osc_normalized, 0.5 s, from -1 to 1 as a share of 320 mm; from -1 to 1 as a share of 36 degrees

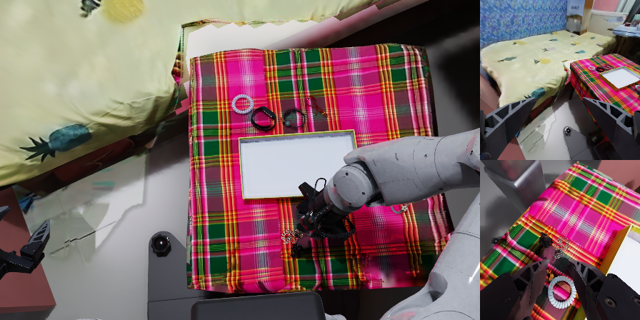R 231 -153 50, -22 34 -91, 85 53 0, 35. L 256 403 261, 75 -33 -57, -38 -92 3, 79. Camera 86 14 1169, 27 -2 -96, -8 -100 0

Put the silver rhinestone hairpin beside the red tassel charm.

[-0.004, 0.007, -0.022, 0.000, 0.000, 0.000, 0.10, 0.000, 0.000, 0.000, 0.000, 0.000, 0.000, -1.00]
